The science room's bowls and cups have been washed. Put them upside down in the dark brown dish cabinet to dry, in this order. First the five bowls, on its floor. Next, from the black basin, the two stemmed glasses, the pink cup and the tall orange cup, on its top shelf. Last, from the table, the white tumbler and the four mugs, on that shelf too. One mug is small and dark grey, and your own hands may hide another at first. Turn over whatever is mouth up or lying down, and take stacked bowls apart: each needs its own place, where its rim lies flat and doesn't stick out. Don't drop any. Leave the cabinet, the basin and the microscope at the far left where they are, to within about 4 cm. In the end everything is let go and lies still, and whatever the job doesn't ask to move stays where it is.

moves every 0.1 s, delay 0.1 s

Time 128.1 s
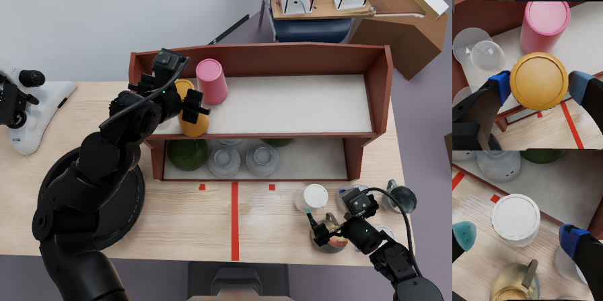C573 R548678270466570563588500548092e580620193 L468633325522581555593499463056e424613257

L498507498499500502528
L498506498498500502528
L498506499498500501524
L499505499499500501506
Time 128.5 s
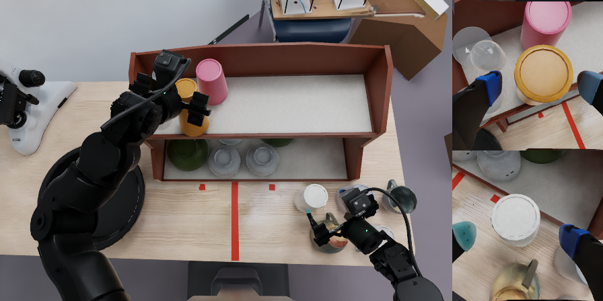C573 R548678270466570563588500548092e580620193 L468634324521581554593500463083e424613257

L499504499
L500503499
L499502500
hold
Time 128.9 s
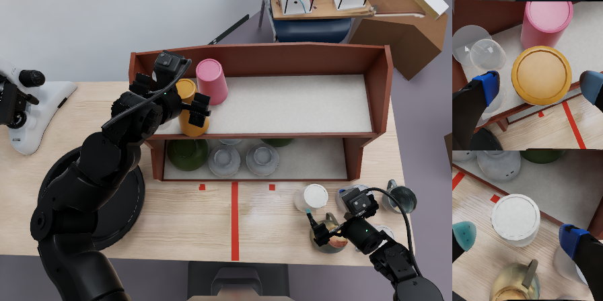C573 R548678270466570563588500548092e579622193 L468634324521582554593500463083e424613257

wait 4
R497509504 L500495499
R493519508 L499491497
R493520512 L498482496
R494517516 L498475495
R495513514 L499473495502500498500
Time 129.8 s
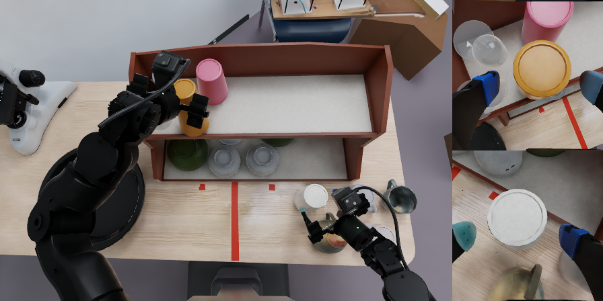C573 R546686273466571562588500547092e577627195 L467631322520583552593501463083e423611256

R495511511 L498476494503500498500
R497505507500500500460 L493487488507502496500
R498501503500500500460 L489497483511504493500
R499499502500500500460 L482509478511504493500
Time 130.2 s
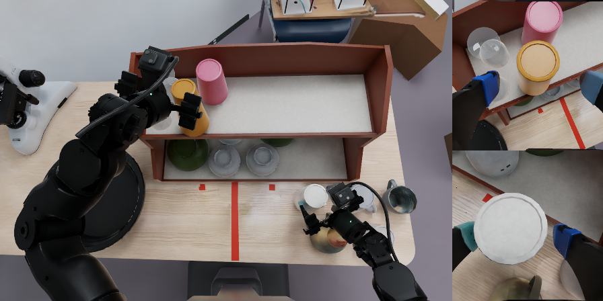C573 R545689275467571563588500547065e575631198 L464625319525577559592499462083e418610251

R499500500500500500460 L480513475511504494500
R499499500500499500460 L484510480509503496500
R499500500500499501460 L483511482508502497500
L480512482509502496500e484495458
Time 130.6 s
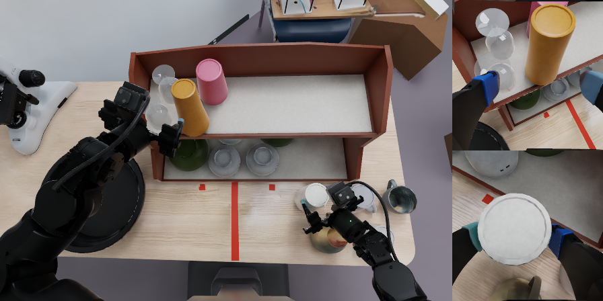C573 R545689275467571562588500547065e575631198 L457630311533565568591498458083e408612235

L478514483507501497500e488492463
R500496500 L483512486506501497500
R500493500 L484510488505501498500
R500491500 L485510490504501499500
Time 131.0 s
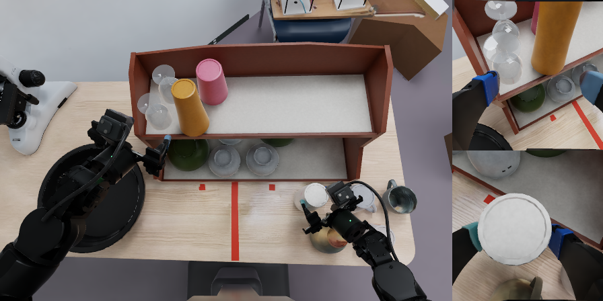C573 R544688276465570563588501548065e576631198 L448635305536557574590499457083e404607222

R502493499 L489507492504500499500
R503495499 L492506494
R502496499 L493506494501501499500
R502495500 L495504495
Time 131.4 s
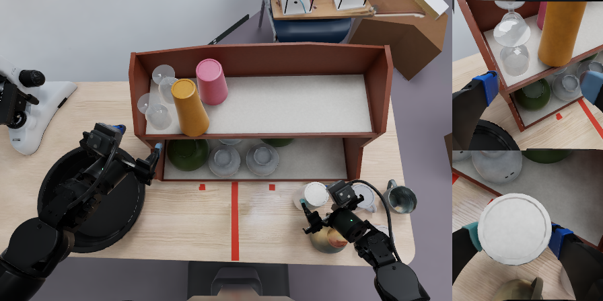C573 R544686276465570563588501548065e576630197 L445637303538552576590499456083e403602218

R502495500 L493504496501500500500
R503495500 L494503497
R502495499 L494504496502500499500
R502495499 L494504496
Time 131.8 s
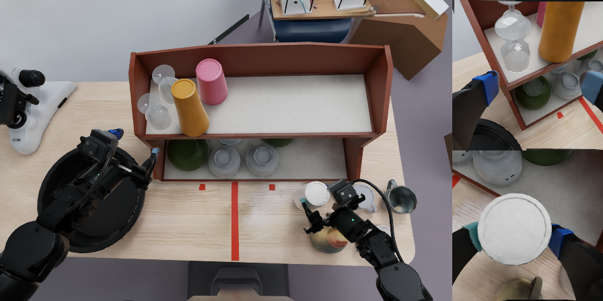C573 R544684276465570563588501548065e577629197 L443638301539550578590500456083e403599217

R502497499 L496504497
R502499499
R502500500
hold
